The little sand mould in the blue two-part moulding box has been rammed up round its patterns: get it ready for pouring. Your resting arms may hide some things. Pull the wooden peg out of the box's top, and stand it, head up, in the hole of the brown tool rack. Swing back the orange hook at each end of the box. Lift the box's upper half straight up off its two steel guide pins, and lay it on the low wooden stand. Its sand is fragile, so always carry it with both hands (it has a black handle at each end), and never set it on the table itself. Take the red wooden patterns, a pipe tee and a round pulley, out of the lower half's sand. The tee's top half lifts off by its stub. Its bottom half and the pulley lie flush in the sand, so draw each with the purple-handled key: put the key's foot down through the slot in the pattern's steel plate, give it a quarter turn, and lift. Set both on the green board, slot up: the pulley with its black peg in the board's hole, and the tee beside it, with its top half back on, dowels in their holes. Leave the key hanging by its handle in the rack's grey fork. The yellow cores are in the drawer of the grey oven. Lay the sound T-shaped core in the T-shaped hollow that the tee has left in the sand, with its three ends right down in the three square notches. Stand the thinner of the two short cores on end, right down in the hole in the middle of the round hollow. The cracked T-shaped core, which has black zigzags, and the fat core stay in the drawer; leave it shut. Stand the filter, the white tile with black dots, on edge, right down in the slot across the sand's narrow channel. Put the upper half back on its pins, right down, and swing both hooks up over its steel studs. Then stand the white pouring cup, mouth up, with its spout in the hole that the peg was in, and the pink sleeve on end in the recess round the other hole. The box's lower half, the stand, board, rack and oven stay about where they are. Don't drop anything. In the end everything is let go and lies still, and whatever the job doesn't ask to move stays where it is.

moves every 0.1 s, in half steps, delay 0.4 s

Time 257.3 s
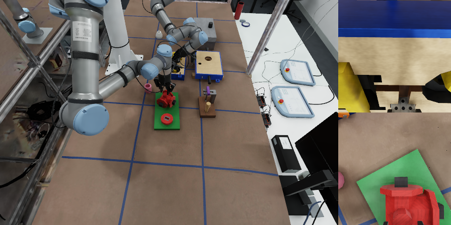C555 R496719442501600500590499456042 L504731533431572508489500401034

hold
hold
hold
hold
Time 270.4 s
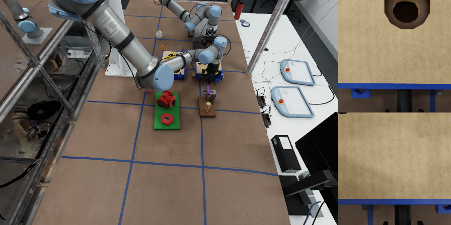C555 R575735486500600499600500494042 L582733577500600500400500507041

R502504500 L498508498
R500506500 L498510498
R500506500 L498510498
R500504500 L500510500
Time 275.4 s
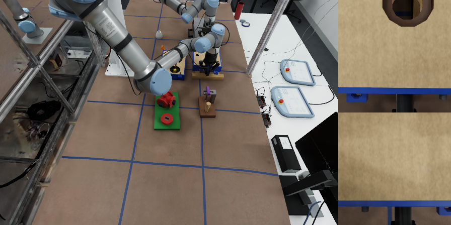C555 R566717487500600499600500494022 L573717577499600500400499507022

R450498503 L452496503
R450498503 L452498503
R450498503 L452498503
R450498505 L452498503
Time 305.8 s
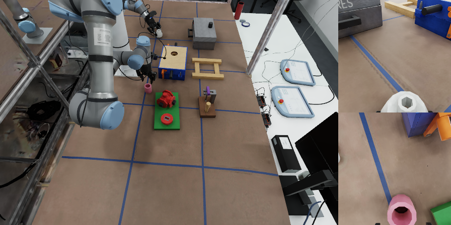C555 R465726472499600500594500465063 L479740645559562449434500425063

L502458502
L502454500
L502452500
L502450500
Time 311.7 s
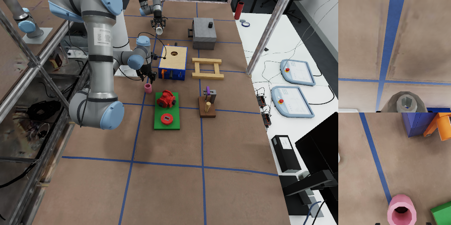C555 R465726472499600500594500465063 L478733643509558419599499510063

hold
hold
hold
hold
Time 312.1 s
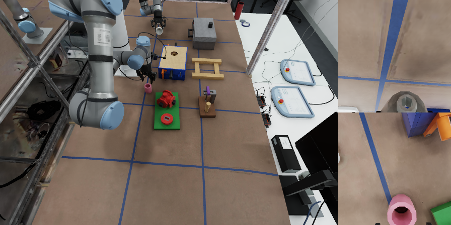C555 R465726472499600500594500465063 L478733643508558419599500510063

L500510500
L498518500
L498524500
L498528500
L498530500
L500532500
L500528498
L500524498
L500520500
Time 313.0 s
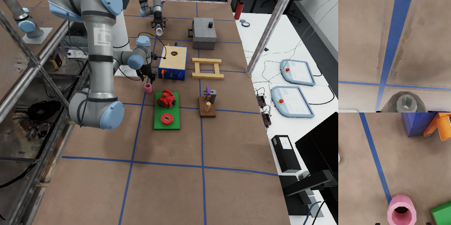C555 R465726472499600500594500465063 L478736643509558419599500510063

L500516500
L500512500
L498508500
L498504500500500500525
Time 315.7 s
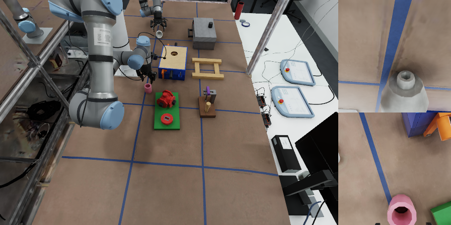C555 R465726472499600500594500465063 L478734643509558419599500510088

hold
hold
hold
L500502498
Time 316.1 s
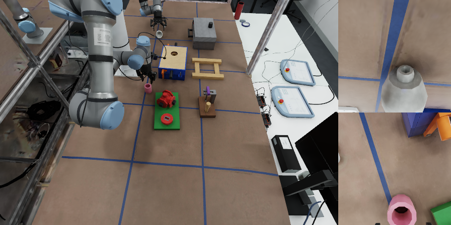C555 R465726472499600500594500465063 L478733643509558419599500510088

L501502492504498502500
L505502484510496503500
L506500476518492505500
L508498473528488506500
L508494473535486508500
L506488474541484509500
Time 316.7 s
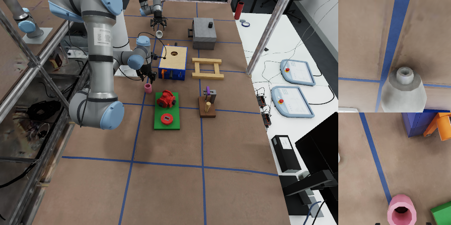C555 R465726472499600500594500465063 L478734643509559420599500511088

L504480476545482509500
L503472482547482509500
L499462488549482509500
L496454496549482509500
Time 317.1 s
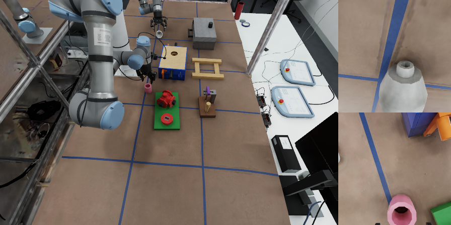C555 R465726472499600500594500465063 L480734640511568428599501516088

L494448502547482509500
L493444509543484507500
L491446511538486505500
L491450513532488504500
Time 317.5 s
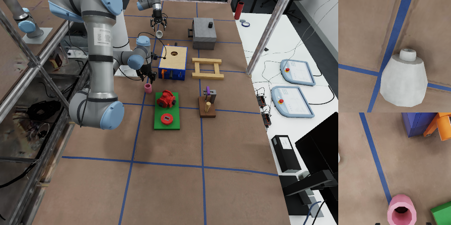C555 R465726472499600500594500465063 L480731637513581443597501523088

L493462511524490502500
L495474508516494503500
L496484504508496501500
L498490502
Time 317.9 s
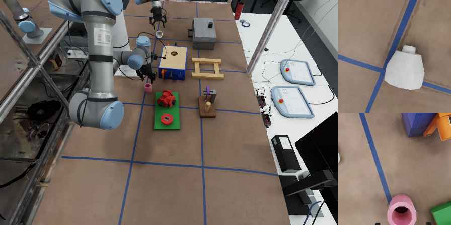C555 R465726472499600500594500465063 L479724638513590459595499530088

L498494502
L498496500
hold
hold
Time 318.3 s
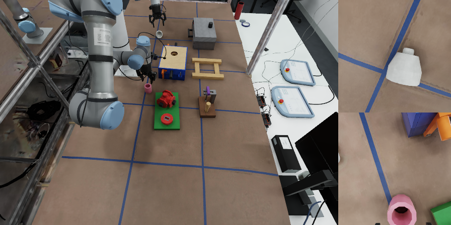C555 R465726472499600500594500465063 L479722639514593466595498532088

hold
L500502500
L502510498504502500500
L506520498510502499500
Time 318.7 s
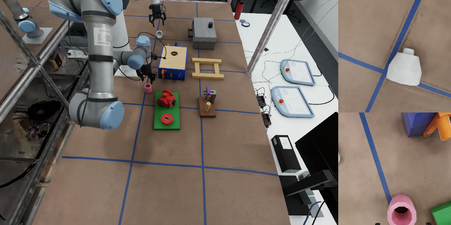C555 R465726472499600500594500465063 L478721639514593466595498533088

L508534493516504501500
L511546491522506501500
L511554489528506502500
L513560487532508502500
L513564487538508503500
L513564487542510503500
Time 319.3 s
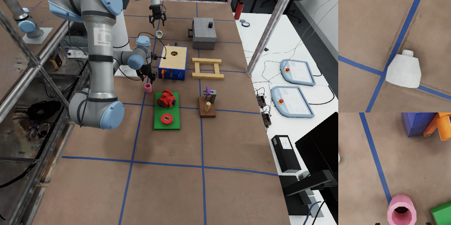C555 R465726472499600500594500465063 L479724639513595470595497532088

L511562489546512505500
L509556489549512507500
L507548491551512509500
L506538494553512510500
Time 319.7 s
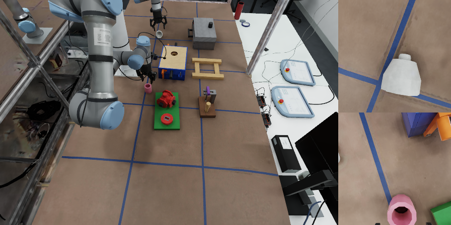C555 R465726472499600500594500465063 L481731638512598484596493528088

L502526496553514510500
L498514498553514512500
L496500500553514512500
L494488500551512515500
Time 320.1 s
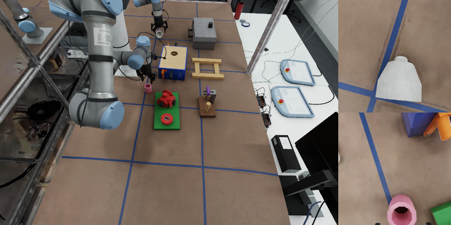C555 R465726472499600500594500465063 L482738637509600504597491521088

L492476501549512515500
L490466501547510515500
L486460501543510515500
L486456501539508513500
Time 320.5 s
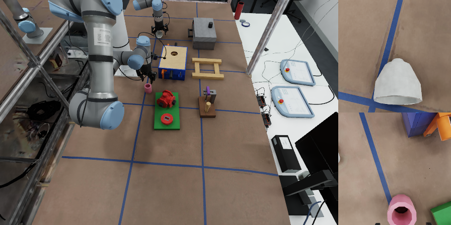C555 R465726472499600500594500465063 L481740637505596526599492514088

L486456503535506514500
L488458501529506512500
L490464501525504510500
L492472501517504507500
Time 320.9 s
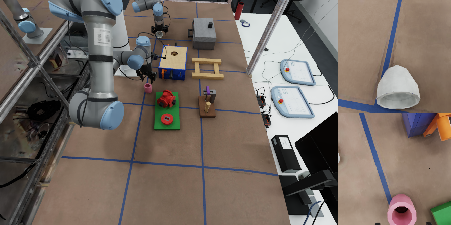C555 R465726472499600500594500465063 L480736638500590544600495508088

L496482498510502505500
L498490498506502504500
L500494498
hold
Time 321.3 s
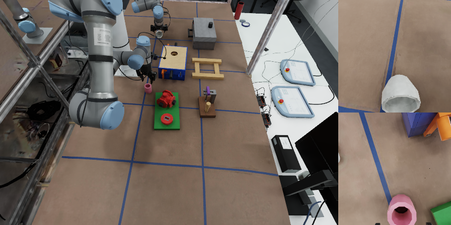C555 R465726472499600500594500465063 L479731638498584555600499506088

hold
hold
hold
hold
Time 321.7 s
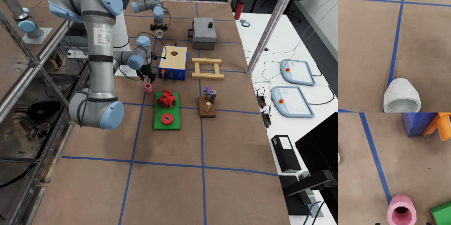C555 R465726472499600500594500465063 L478730638497582557600500505088

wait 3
L498510506500496498500
L499520512500494498500
L499530520500492498500
L500536524500490500500
L498540526500492500500
L498540528
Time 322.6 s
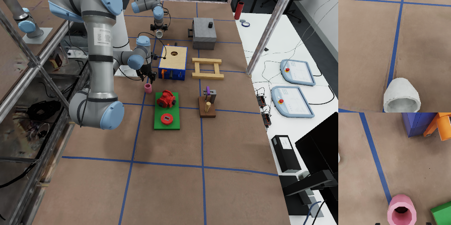C555 R465726472499600500594500465063 L479731638497582557600500505088

L498540528
L498538528
L498530522
L497524518
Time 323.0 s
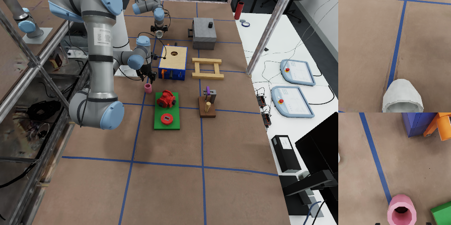C555 R465726472499600500594500465063 L479735641495582556600500509088

L497520514
L497516512
L497514510
L497510508
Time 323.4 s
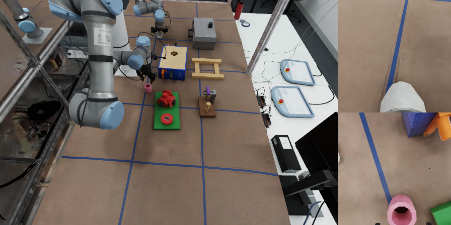C555 R465726472499600500594500465063 L479739644494582556600500510088

L496508506
L496504504500500500460
L498502502500500500460
L498502502500500500460
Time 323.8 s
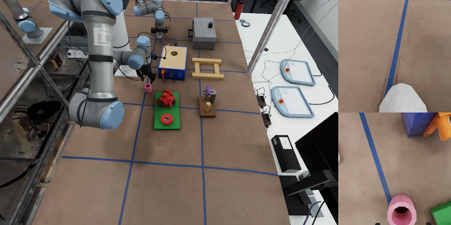C555 R465726472499600500594500465063 L478741645494582556600500510088

hold
L498500500500500500460
L498500500500500500460
L498500500500500500460
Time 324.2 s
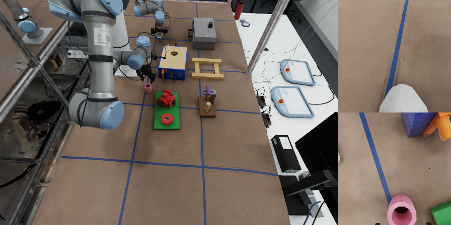C555 R465726472499600500594500465063 L478741645494582556600500510081

L498500500500500500460
L498500500500500500460
hold
hold
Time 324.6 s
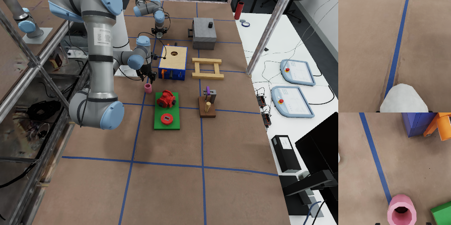C555 R465726472499600500594500465063 L478741645494582556599500510063

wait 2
L498492500
L498484500
L498472500
L500462500
L500456500
L502452500
L502456500
L502466500
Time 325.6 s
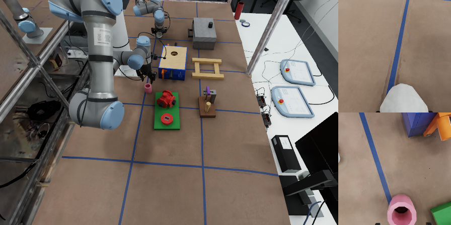C555 R465726472499600500594500465063 L478740646494582556599500510063

L502478500
L502486500
L502492500
L502496500
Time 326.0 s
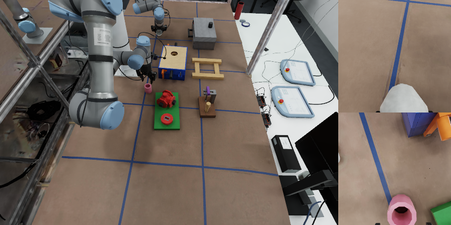C555 R465726472499600500594500465063 L478734646494582556599500510063

hold
hold
hold
hold
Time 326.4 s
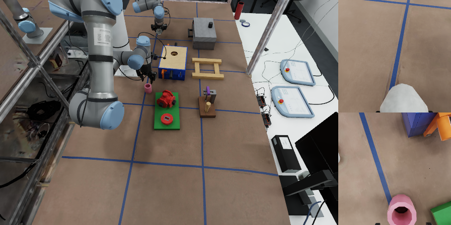C555 R465726472499600500594500465063 L478733646494582556599500510063

hold
L506496466490500499490
L522484376465498490490
L540454259431496481490
L537456275435496482490
L547408194410494476490
L534420265431494483490
L537372215412494480490
L526394286435494486490
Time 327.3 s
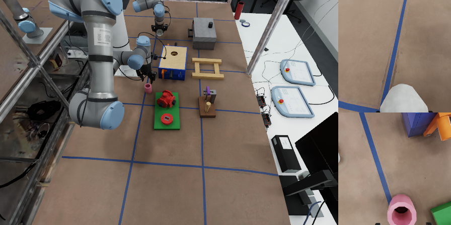C555 R465726472499600500594500465063 L481730629498591542599497511063

L524362266425494487490
L519370302435496488490
L512398353451498491490
L508430405468498494490
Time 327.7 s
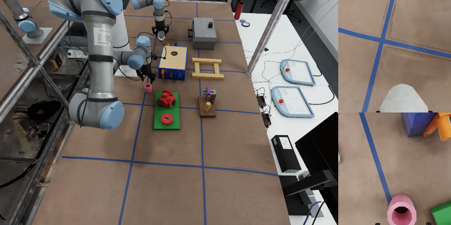C555 R465726472499600500594500465063 L486719597505599510599493515063

L502460448482500497490
L502478474490500499490
L501490486
L499494492
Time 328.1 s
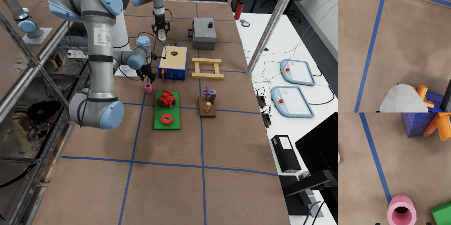C555 R465726472499600500594500465063 L488706576510599486598493518063

L500498496
hold
hold
hold
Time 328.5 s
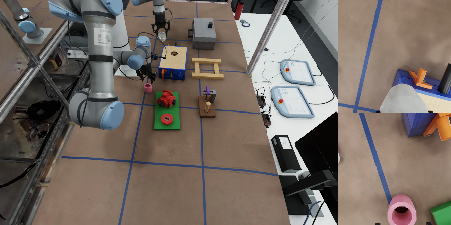C555 R465726472499600500594500465063 L488703573510598482598493519063

L501504490498500500490
L507510457490498499490
L516518413478498498490
L523524364466498496490
L526524328456498495490
L527522308448498496490
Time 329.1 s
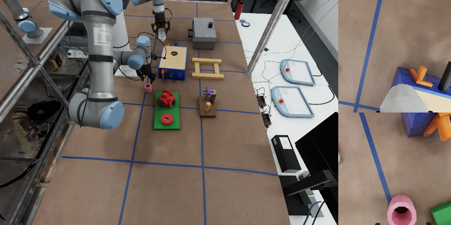C555 R465726472499600500594500465063 L488703572510598481598493519063

L523516310446498498490
L519510330450498497490
L513506369460498499490
L506504413474500500490
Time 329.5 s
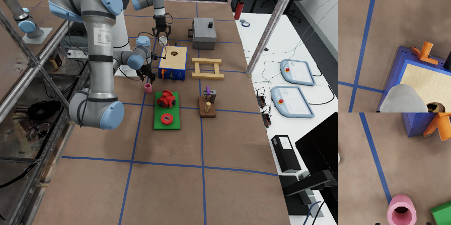C555 R465726472499600500594500465063 L491705555512593466598495521063

L503502450486500501490
L500502474492500501490
L499502488
L500502494
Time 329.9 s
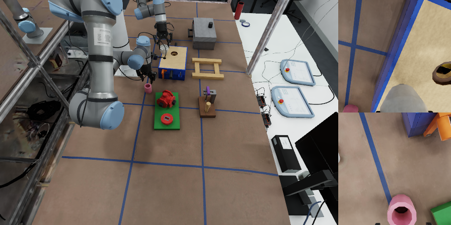C555 R465726472499600500594500465063 L493706536513585449598498522063

L498504498
hold
hold
hold
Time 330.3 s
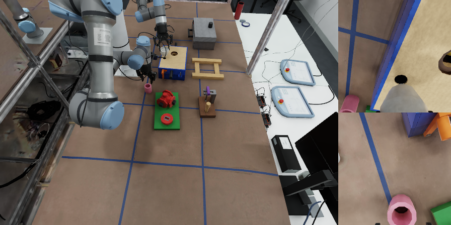C555 R465726472499600500594500465063 L494706532513583446598499522063

hold
hold
L502504502
L502508502
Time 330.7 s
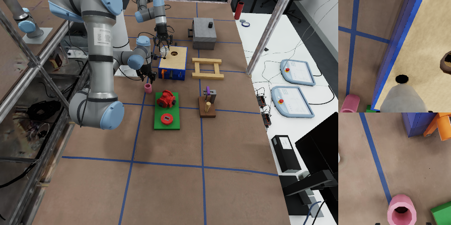C555 R465726472499600500594500465063 L493707532513583446598499522063

L502510502
L500512502
L500512502
L500512502
L500510500
L500508500
L500506500
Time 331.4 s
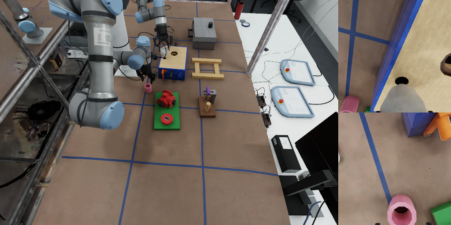C555 R465726472499600500594500465063 L493708532513583446598499522063

L500506500
L500506500
L500506500
L500506500
